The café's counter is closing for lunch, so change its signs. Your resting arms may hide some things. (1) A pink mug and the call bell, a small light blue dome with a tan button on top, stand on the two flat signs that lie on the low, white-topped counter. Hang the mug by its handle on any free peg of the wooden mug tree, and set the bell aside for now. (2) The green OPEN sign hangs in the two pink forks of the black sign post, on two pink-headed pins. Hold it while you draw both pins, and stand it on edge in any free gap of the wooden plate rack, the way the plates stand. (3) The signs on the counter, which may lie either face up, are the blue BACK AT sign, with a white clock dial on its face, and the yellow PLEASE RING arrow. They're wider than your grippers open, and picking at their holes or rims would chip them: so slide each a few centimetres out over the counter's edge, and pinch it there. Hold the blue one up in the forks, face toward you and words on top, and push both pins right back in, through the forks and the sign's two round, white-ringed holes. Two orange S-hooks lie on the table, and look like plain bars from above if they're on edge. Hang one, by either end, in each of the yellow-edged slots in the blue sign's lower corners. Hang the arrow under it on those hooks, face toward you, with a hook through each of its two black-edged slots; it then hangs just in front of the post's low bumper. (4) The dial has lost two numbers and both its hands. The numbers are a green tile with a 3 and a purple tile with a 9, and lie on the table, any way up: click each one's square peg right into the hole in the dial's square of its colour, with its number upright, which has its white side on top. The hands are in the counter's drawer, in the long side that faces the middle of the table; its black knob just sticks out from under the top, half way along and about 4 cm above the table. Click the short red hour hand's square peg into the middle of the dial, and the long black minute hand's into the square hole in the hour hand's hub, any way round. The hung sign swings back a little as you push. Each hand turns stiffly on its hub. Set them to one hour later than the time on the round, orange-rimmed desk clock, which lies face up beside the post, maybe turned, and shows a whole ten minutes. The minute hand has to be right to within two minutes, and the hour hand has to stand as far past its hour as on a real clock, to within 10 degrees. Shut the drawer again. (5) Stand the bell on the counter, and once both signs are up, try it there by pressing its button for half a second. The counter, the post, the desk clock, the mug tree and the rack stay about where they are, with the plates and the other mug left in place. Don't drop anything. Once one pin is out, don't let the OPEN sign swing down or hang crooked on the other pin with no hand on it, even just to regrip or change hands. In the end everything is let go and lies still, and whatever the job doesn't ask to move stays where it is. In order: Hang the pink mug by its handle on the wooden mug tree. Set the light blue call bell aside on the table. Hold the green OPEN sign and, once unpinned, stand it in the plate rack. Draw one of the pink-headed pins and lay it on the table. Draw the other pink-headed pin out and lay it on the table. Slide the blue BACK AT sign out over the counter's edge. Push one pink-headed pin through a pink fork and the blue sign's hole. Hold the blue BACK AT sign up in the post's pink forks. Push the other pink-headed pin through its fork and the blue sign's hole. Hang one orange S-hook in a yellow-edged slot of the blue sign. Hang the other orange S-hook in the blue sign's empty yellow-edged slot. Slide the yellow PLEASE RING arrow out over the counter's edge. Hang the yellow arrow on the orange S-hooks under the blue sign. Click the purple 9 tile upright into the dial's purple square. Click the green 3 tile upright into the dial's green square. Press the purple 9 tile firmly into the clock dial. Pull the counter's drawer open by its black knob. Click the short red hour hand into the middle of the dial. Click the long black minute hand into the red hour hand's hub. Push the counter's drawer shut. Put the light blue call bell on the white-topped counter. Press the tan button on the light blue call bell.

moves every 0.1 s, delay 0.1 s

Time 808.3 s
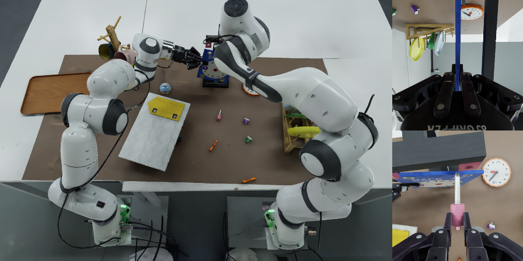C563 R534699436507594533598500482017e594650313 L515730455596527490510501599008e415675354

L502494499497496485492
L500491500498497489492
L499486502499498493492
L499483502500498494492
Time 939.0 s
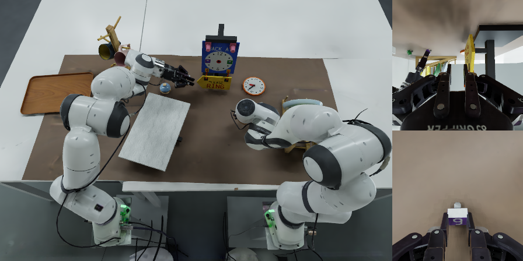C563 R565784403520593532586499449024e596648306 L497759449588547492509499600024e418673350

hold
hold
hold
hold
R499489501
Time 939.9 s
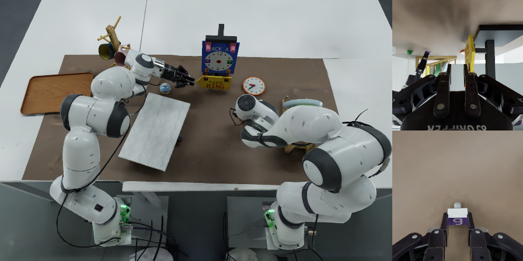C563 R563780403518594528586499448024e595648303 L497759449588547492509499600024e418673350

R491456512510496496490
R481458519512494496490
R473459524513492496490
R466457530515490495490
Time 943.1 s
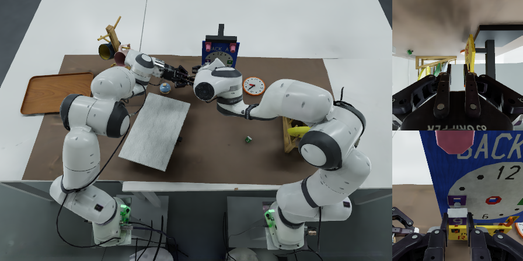C563 R513725448508557582600499491024e594654322 L497759449588547492509499600024e418673350

R501499499
R501499499
R501499499
R502499501499500502490
R502500503499500503490
R502500503499500503490
R502500502
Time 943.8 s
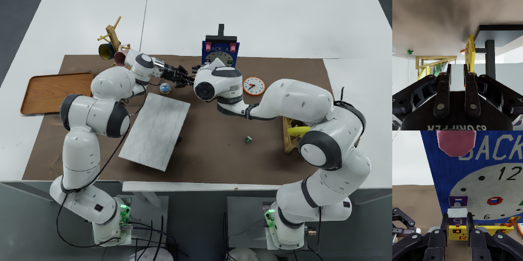C563 R513725448506557582600501492024e594654322 L497759449588547492509499600024e418673350

hold
hold
hold
hold
R502500500
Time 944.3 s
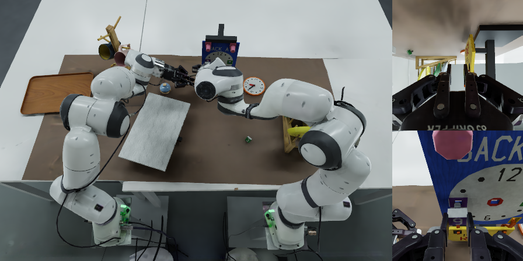C563 R513725449506557582600502492024e594654322 L497759449588547492509499600024e418673350

R502500499
hold
R501500498
R500500498
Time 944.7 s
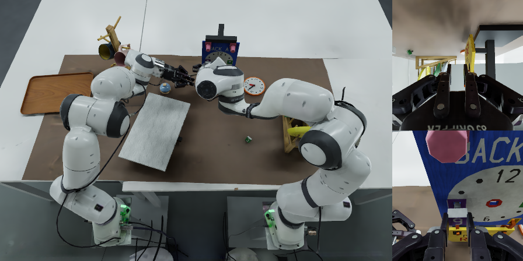C563 R513725449505557582600503492024e594654322 L497759449588547492509499600024e418673350

R500500498
R500500501
R501500504
R501500507503500499490
R501501510506500499490
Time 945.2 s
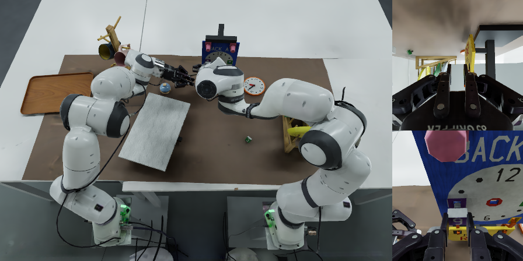C563 R513725449505557582600503491024e594654322 L497759449588547492509499600024e418673350

R500501512509500499490
R501503514511500499490
R501506511508500499490
R500506508505501498490
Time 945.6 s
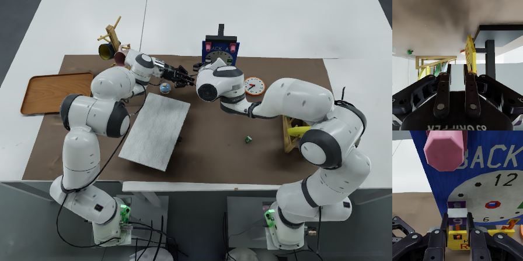C563 R514724451505552585600503492024e595654323 L497759449588547492509499600024e418673350

R499505505503501498490
R498503505503501498490
R498502505503501499490
R498502505503500499490
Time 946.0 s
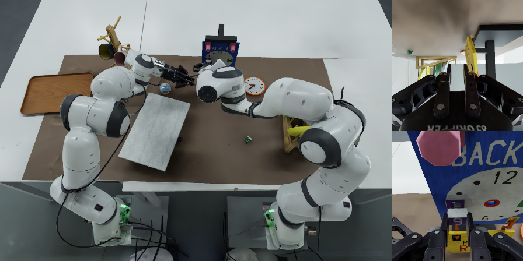C563 R514725452506550586600503492024e595654324 L497759449588547492509499600024e418673350

R498502505
R498502504
R498501503
R499499502
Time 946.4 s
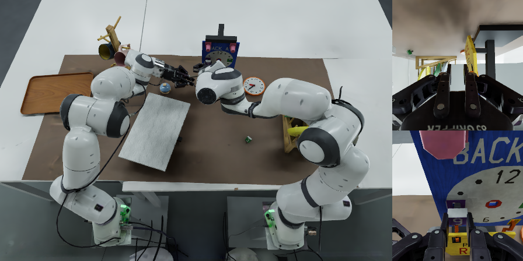C563 R514726453506549587600502492024e594655324 L497759449588547492509499600024e418673350

R500498502
R500498501
hold
hold
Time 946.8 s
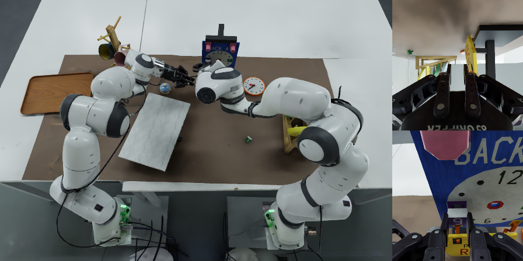C563 R514726453506549587600503492024e594655325 L497759449588547492509499600024e418673350

hold
R501498502
R501498505
R501498508
R501498510
R501498509
R501498507
R501499505
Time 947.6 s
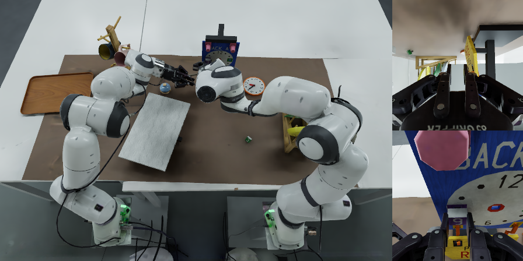C563 R514726455506549587600503492024e594656326 L497759449588547492509499600024e418673350

R501499503
hold
hold
hold
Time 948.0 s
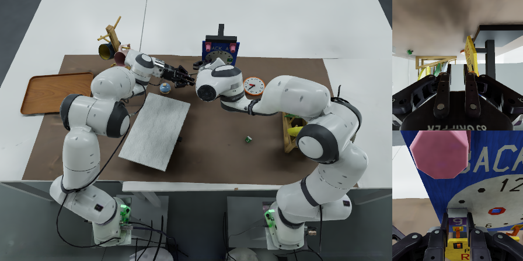C563 R514726456506548587600503492024e594656327 L497759449588547492509499600024e418673350

hold
hold
R500499496497500500490
R500499492494501500490
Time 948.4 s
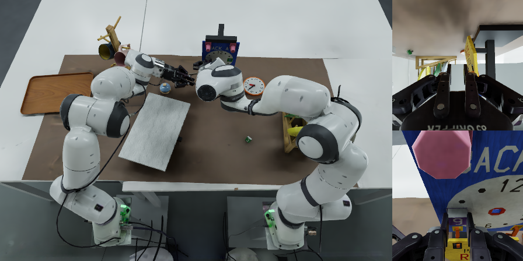C563 R514726456506548587600502492024e594656327 L497759449588547492509499600024e418673350

R500499490492501501490
R500499488491501501490
R500499489493500501490
R500499490495500501490
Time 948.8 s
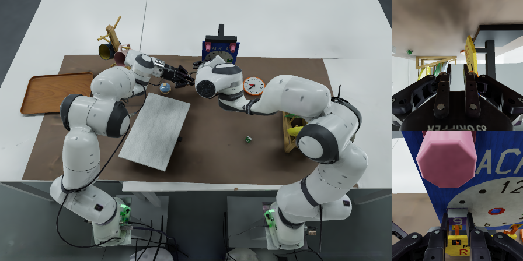C563 R514726455507554584600501491024e594656327 L497759449588547492509499600024e418673350

R500499491497500501490
R500499491
R500499491
R500499491
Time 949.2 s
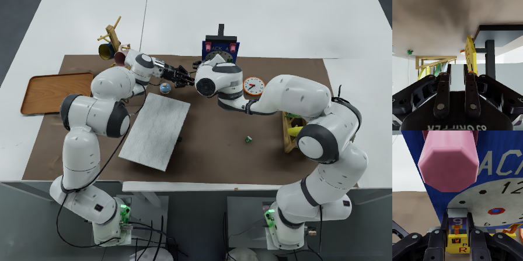C563 R514726455507555583600501492024e594656327 L497759449588547492509499600024e418673350

R501499492499500501518
R502499493499500501518
R503500495500500500518
R503501495500500500512
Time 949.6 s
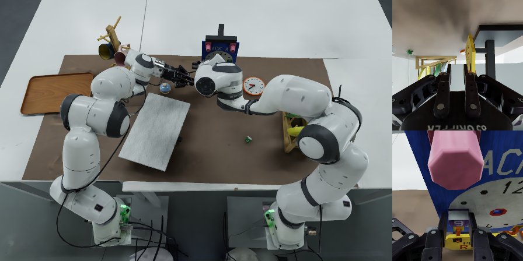C563 R513725454506556583600502491036e595656327 L497759449588547492509499600024e418673350

R504502496
R503503497
R502502499
hold
